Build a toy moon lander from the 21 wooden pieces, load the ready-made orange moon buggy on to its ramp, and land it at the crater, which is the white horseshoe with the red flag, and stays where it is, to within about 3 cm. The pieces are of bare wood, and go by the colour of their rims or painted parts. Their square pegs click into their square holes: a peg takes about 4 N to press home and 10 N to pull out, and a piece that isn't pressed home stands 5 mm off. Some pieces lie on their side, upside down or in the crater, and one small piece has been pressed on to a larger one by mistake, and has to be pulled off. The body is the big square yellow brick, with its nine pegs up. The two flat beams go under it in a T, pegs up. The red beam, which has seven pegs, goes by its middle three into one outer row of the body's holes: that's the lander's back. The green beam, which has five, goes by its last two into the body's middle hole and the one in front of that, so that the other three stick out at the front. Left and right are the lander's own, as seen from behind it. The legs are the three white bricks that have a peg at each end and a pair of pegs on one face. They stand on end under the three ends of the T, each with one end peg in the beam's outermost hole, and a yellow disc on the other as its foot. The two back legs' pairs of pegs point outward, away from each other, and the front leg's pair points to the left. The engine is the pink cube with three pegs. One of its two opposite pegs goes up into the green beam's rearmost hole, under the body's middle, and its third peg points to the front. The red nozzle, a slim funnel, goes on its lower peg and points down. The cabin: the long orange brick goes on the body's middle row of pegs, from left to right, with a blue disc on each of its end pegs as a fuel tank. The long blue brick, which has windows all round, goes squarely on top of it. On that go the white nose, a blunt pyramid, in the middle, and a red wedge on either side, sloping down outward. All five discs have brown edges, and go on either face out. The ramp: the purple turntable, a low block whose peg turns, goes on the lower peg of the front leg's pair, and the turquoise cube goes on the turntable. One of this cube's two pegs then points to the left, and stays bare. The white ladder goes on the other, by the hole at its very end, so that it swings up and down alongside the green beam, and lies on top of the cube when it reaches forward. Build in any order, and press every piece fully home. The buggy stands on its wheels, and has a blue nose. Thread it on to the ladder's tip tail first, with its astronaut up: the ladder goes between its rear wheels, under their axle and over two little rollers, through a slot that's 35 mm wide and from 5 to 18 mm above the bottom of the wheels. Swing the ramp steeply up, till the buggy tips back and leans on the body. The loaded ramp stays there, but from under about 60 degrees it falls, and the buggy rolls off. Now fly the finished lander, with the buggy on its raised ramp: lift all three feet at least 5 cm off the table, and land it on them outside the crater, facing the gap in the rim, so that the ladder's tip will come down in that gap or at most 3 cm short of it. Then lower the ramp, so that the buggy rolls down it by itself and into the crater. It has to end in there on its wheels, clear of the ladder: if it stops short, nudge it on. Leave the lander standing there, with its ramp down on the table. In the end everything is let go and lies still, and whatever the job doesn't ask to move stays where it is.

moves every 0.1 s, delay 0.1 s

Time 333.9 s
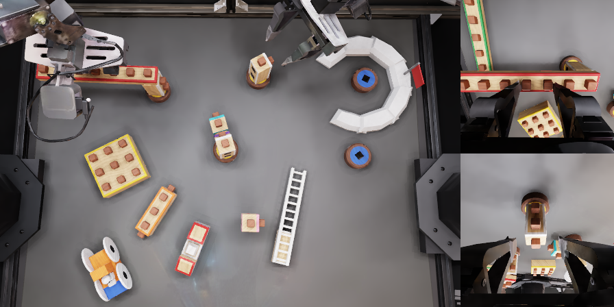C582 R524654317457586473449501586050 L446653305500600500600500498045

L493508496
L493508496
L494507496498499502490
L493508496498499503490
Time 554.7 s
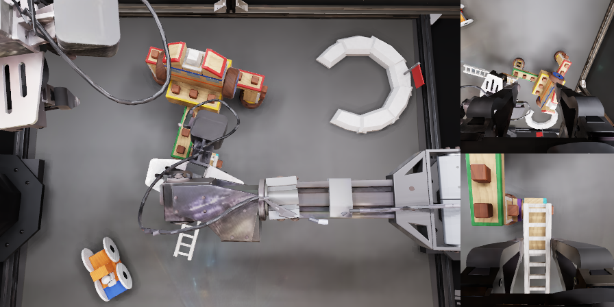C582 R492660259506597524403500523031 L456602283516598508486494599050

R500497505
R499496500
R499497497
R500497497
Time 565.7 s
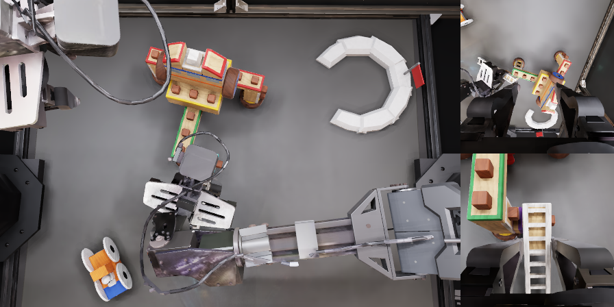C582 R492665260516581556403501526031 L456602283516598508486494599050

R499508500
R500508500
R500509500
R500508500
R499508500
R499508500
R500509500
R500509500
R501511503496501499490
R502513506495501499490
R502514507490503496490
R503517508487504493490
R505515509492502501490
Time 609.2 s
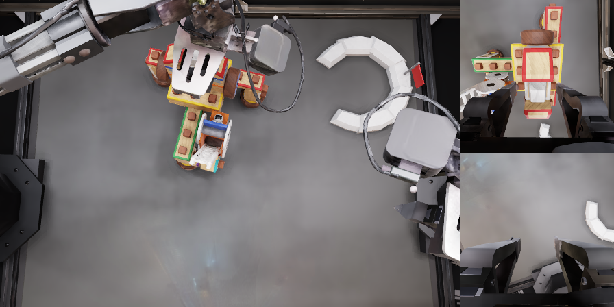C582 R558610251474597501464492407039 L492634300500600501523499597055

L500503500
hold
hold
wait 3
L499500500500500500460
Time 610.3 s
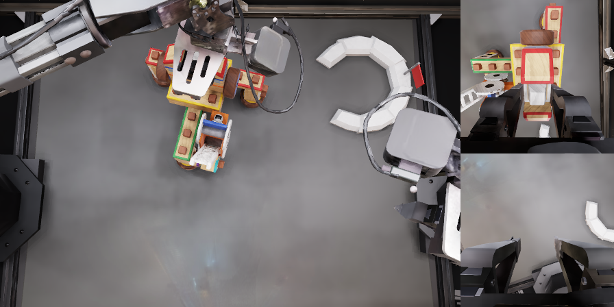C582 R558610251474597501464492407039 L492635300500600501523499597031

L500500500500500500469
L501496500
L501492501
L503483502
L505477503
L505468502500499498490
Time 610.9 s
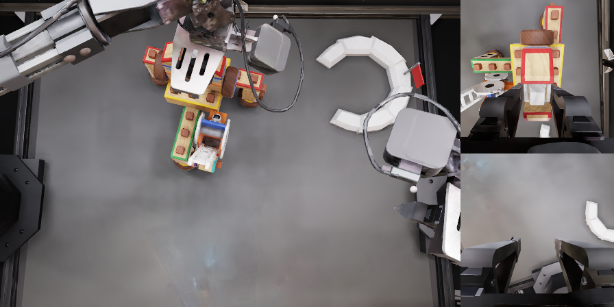C582 R558610251474597501464492407039 L492631300499600501523500597031

L504463501500498498490
L500462499500492499490
L497463497500487498490
L496472495500484498490
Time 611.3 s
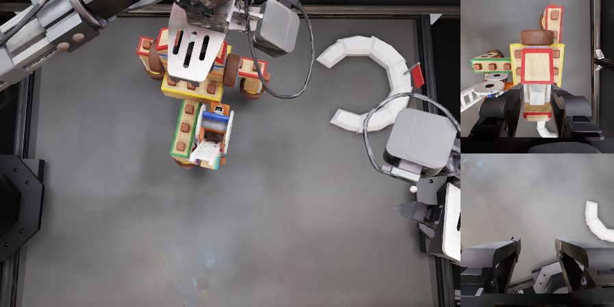C582 R558610251474597501464492407039 L491619300499600501515499599031

L496479494500483498490
L497485494500482498490
L497486493500482498490
L497486493501482497490
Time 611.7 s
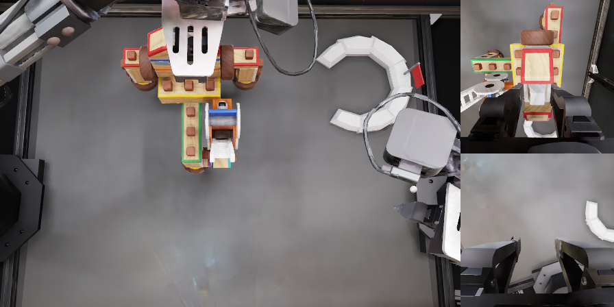C582 R558610251474597501464492407039 L490616298497600500491500600031

L497487492501483497490
L496487491501483497490
L495488491501482497490
L495488491501482497490
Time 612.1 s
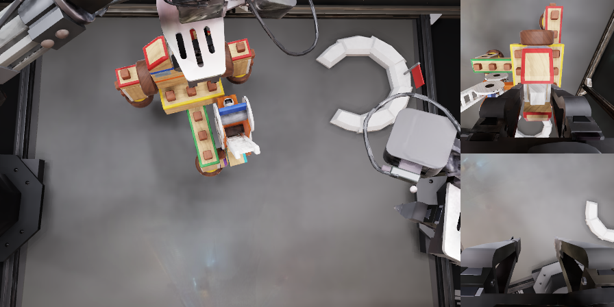C582 R558610251474597501464492407039 L489615296497600500468499595031

L495489492501482497490
L494489492501482497490
L494488491501482497490
L495489491501483497490
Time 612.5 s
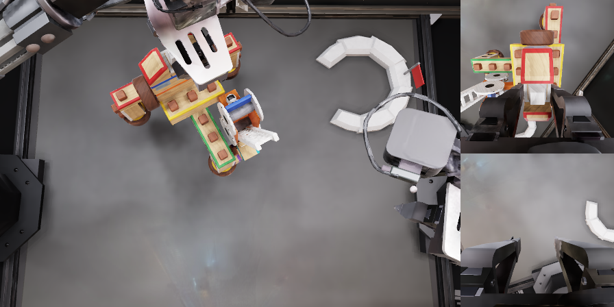C582 R558610251474597501464492407039 L487615293497600500444499583031

L495489491501483497490
L495490492501482497490
L495491492501482497490
L495490492501482497490
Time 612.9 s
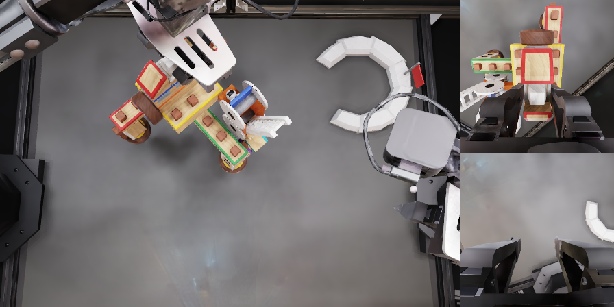C582 R558610251474597501464492407039 L485615291497600500428498569031

L496491492501482497490
L496491492501483497490
L496492492501483497490
L495492492500482497490
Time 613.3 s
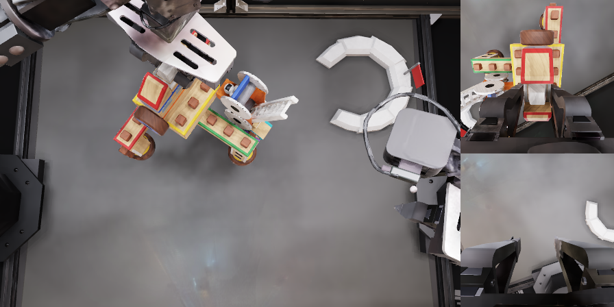C582 R558610251474597501464492407039 L484615288498600499412498548031

L495492492500482497490
L495492493501482497490
L495493493501482498490
L496493493501482498490
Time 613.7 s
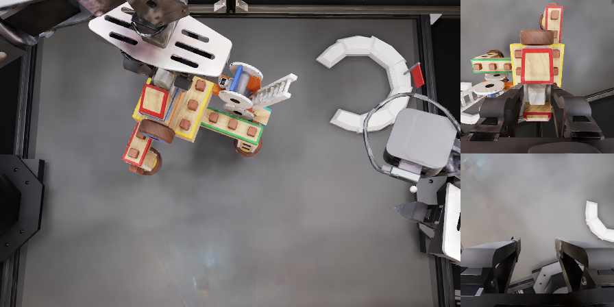C582 R558610251474597501464492407039 L482614286498600499403498525031

L496494493501483498490
L496496494501483497490
L495497494501482498490
L496501495501482498490
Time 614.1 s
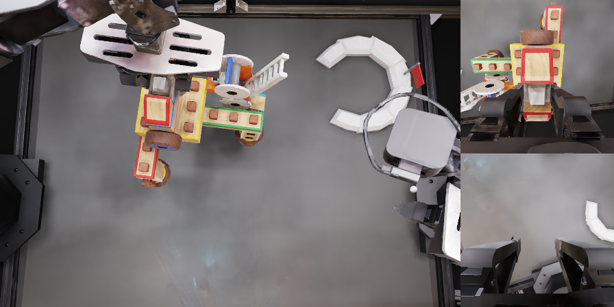C582 R558610251474597501464492407039 L481616284498600499400498502031

L496505494501482498490
L497514495501485498490
L498519497501488498490
L499516498501493498490
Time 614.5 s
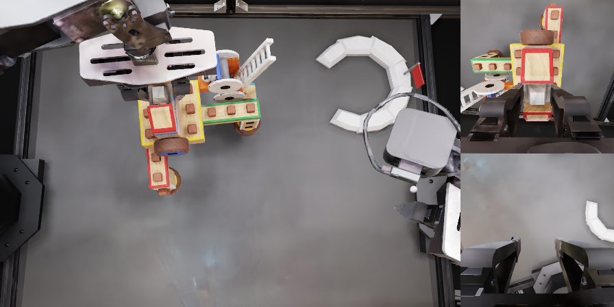C582 R558610251474597501464492407039 L480621283498600499401498484031

L500512499501496498490
L500510499
L500508500
L500505500
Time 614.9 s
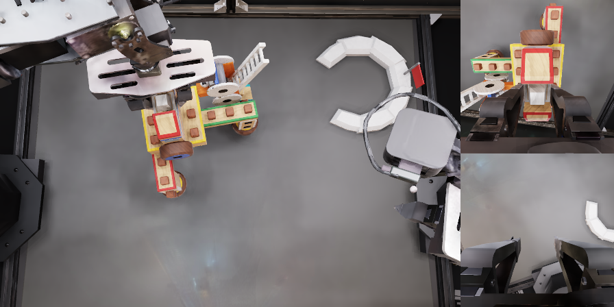C582 R558610251474597501464492407039 L479628282498600499402498481031

L500503500
L500502500
L500503500
L500502500
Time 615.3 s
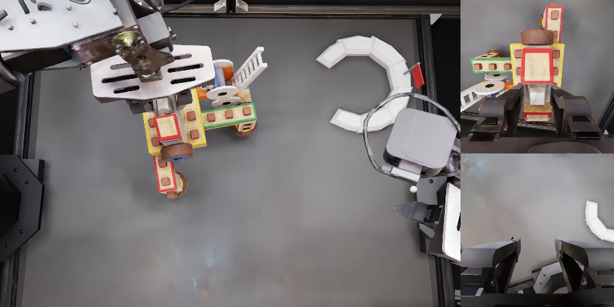C582 R558610251474597501464492407039 L479630282498600499402498480031

L501502500
L500501500
hold
L501496500
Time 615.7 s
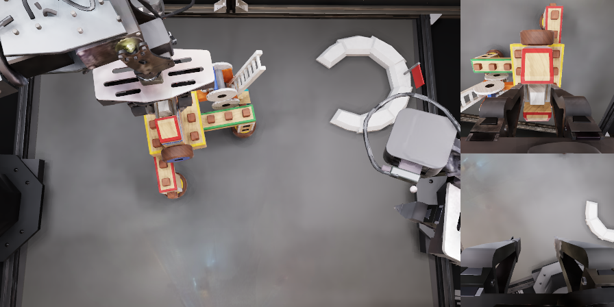C582 R558610251474597501464492407039 L479632282498600499402498480031

L501495500
L501495500
L501495500
L501495500
L501496500
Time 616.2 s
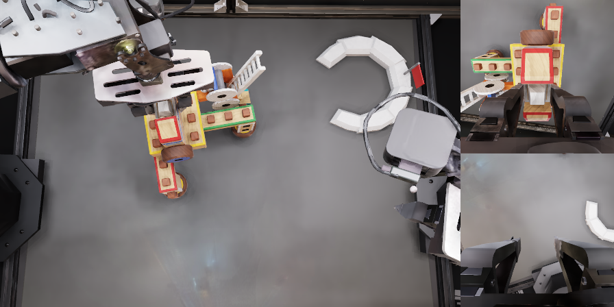C582 R558610251474597501464492407039 L479632282499600499402499481031

L501497500
L501497501
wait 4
L501501500
L502502500500500499490
L501504501
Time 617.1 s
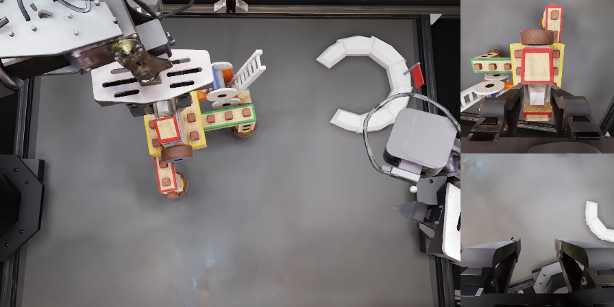C582 R558610251474597501464492407039 L479631282500600500402500481031

L501506500
L499507499
L498509499
L498509499
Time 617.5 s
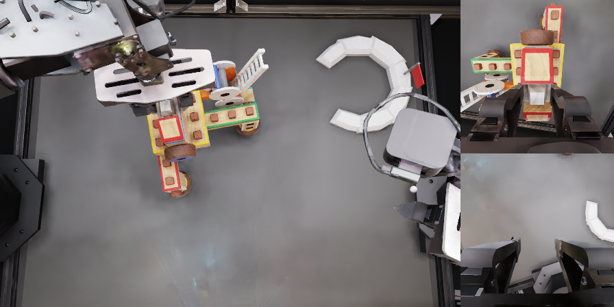C582 R558610251474597501464492407039 L480632282501600500402501481031

L498509499
L498508499
L498507499
L498506499
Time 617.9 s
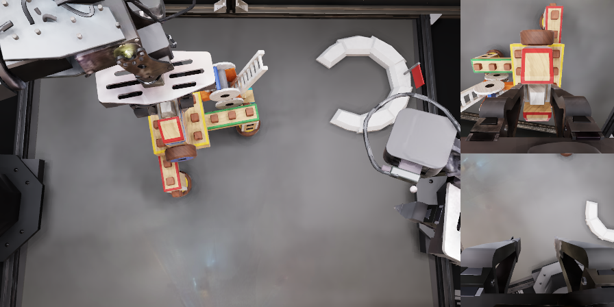C582 R558610251474597501464492407039 L480633282501600500402501480031

L498506499
L497506500
L497506500
L499504499
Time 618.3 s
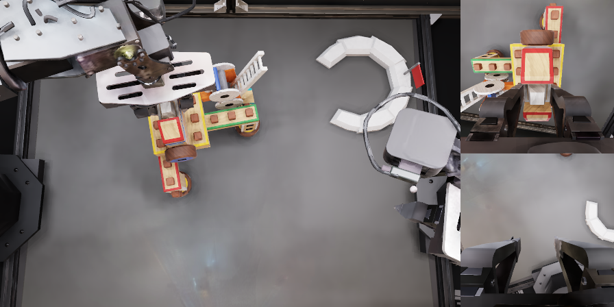C582 R558610251474597501464492407039 L480634282501600500402501480031

L499503500
L500502500
L500502500
L499502500
hold
hold
L500502500
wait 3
L500501500500500500514
L500501500499500500509
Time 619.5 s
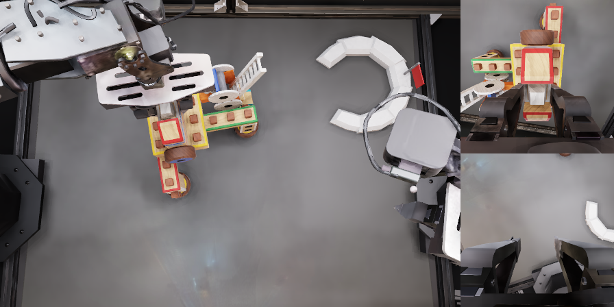C582 R558610251474597501464492407039 L479634282501600500402501480032

L499502500500500500507
hold
L499501501
hold
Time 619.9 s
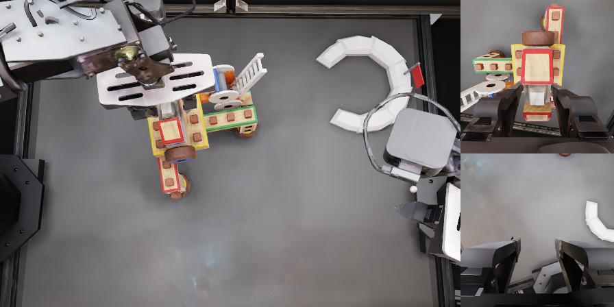C582 R558610251474597501464492407039 L480634282501600500402501480040

R495497503500499500517 L499494501500500501510
R490494507501497499517 L500488501500500501510
R479489513502494497510 L500472501500501500507
R470485519503493496500 L501460501
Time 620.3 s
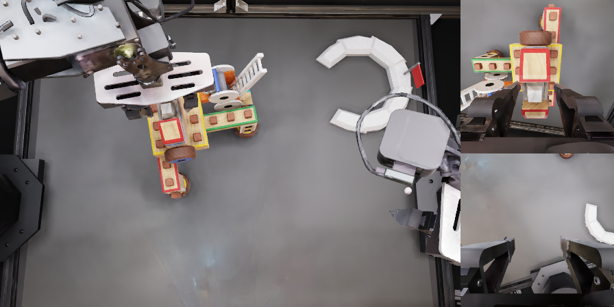C582 R555609253476597501469493405055 L479631282500600499402500481049

R460483528503491495500 L488451496501510497500
R454484536503489494500 L476445492502519495500
R452487542503487494500 L466453487504526493500
R453492545503487494500 L460463486505529492500
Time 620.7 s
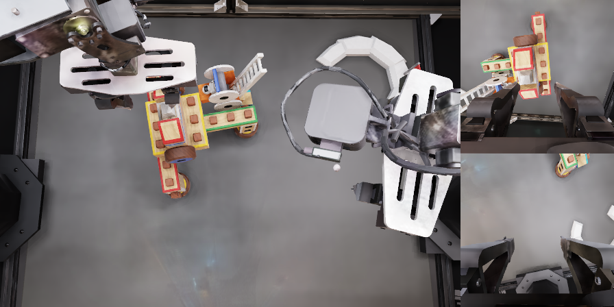C582 R539605263484599502484500401055 L472614279504600501400504501050

R456499548502486494500 L457479484506530494500
R458503550501486494500 L456489484506530495500
R464509552500487494500 L463497487505525496500
R469512552500488495500 L471501490505521497500
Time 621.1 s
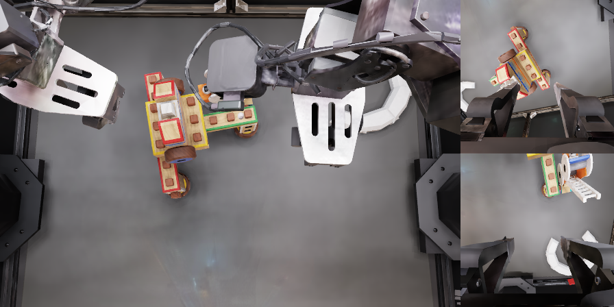C582 R523607280493600502503502400055 L457608274514599505408511538050

R477514546500489496500 L480503493503516498500
R483514541499490497500 L485504495502512499500
R489513533499492498500 L493504497501506500500
R493512527499494499500 L498505499
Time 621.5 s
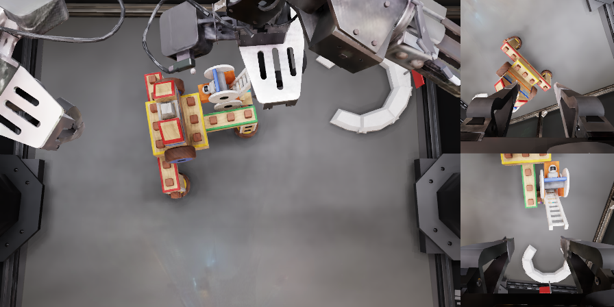C582 R515615294499600500516500401055 L451607271518598507416512553050

R495511519500496500500 L501505501
R498511514500497500500 L502505501
R500507508 L502504501
R501505504 L502504501
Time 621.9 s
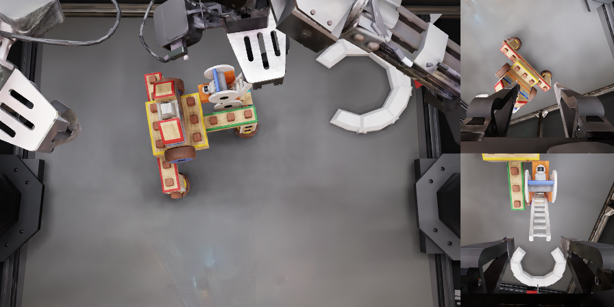C582 R513622300501600499521499402055 L450607271518598507416512553050

R503502502 L502504501
R504499500 L502503501
R504495501 L501503501
R504489501
